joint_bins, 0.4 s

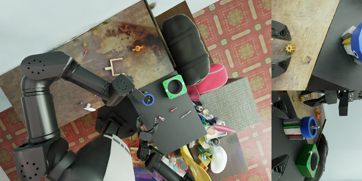R joints 124 -123 -50 -130 -31 -24 -68, 295 -56 78, 85 46 -25, 48 -88 0, 85. L joints -91 50 -106 -128 36 74 -39, 361 197 22, 0 0 -100, -100 2 0, 38. Camera 416 173 819, -8 -7 -99, 66 -75 0

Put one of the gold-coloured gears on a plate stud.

128 128 128 128 128 128 128 234 127 128 127 128 127 127 127 0
